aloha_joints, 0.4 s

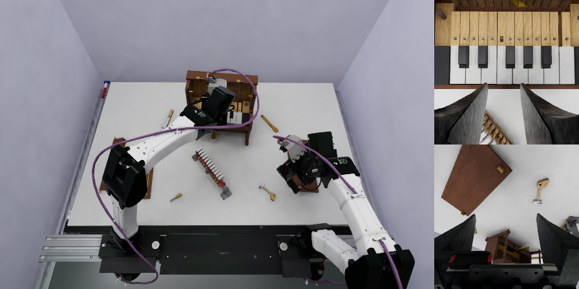R joints 8 58 48 -53 -9 -32, 214 -268 147, 44 21 -87, -64 76 -14, 93. L joints -43 109 98 -31 -29 -24, 424 20 205, 81 -7 -59, -9 -100 1, 36. Camera -159 19 971, 51 -1 -86, 1 -100 1
[-0.749, 1.911, 1.704, -0.535, -0.506, -0.419, 0.39, 0.135, 1.004, 0.845, -0.924, -0.161, -0.561, 1.00]

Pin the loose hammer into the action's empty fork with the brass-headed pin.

[-0.728, 1.724, 1.489, -0.594, -0.337, -0.276, 0.40, 0.135, 1.004, 0.845, -0.924, -0.161, -0.561, 1.00]
